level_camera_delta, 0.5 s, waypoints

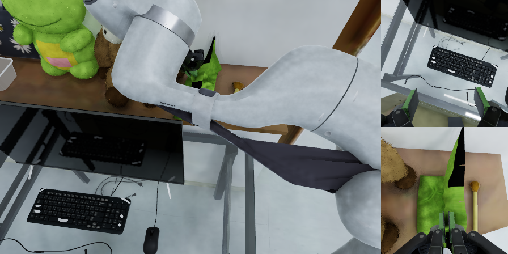R 4 446 500, 41 83 39, 91 -36 -20, 9. L -509 561 174, -10 88 46, 97 -1 23, 88. Camera 557, 0 82 57, 100 0 0

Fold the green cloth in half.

R498499500501500502491
